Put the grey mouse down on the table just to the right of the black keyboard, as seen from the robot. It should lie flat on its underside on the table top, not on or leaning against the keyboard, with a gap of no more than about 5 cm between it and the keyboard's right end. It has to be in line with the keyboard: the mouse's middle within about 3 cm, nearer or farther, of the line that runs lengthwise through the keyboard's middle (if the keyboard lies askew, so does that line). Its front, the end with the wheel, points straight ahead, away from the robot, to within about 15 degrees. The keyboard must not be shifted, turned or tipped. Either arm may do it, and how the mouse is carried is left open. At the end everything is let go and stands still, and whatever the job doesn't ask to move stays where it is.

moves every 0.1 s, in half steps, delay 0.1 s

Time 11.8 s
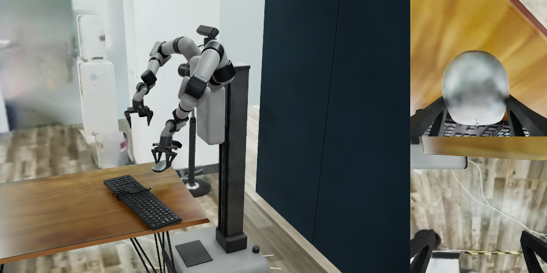C520 R419659730501600500408500462089e445572801 L453688672485597479583501445060e494582625

hold
hold
hold
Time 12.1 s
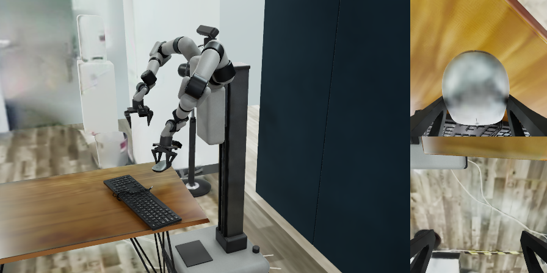C520 R419659730501600500408500462089e445572801 L453688672485597479583501445060e494582625

L470492498500508500490
L442486498500516500490
L424478494498518504490
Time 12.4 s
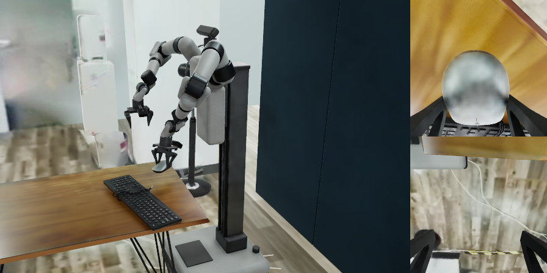C520 R419659730501600500408500462089e445572801 L451688672486597480581499442060e493581625

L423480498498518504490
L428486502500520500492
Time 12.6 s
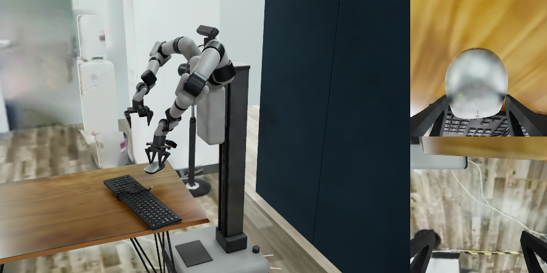C520 R419659730501600500408500462089e445572801 L444686670484597480578500437052e492580626

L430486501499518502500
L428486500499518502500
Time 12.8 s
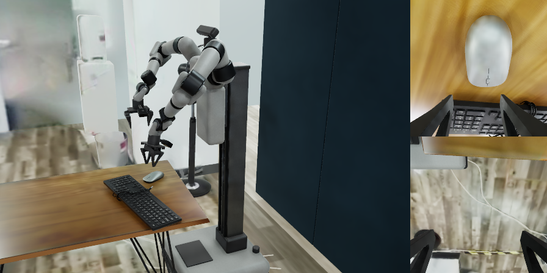C520 R419659730501600500408500462089e445572801 L437685670483597481573500432048e490579627

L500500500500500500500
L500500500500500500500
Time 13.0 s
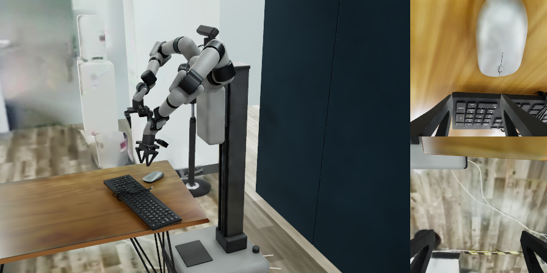C520 R419659730501600500408500462089e445572801 L430684670481596481571500429049e488578628

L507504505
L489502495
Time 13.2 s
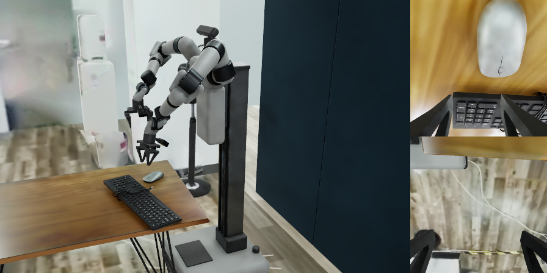C520 R419659730501600500408500462089e445572801 L433685670483597481570499429049e488578628

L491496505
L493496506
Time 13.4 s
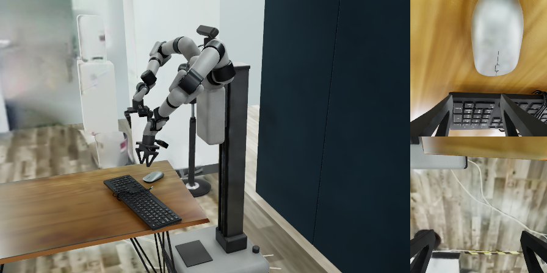C520 R419659730501600500408500462089e445572801 L433685669483597481570498428049e488578628

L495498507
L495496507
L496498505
